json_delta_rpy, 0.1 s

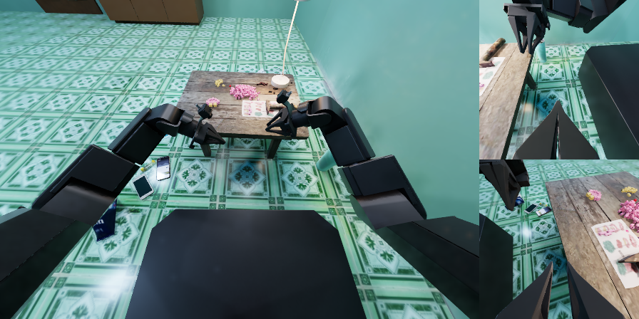R 571 -87 74, 22 75 -62, 96 -29 0, 22. L 498 82 77, -10 -86 -50, -99 11 0, 0. Base. Camera 218 24 439, 50 -1 -86, 1 -100 1

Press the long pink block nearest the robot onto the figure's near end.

{"base": {"forward": 5.0, "left": 0.0, "turn_left": 0.0}}
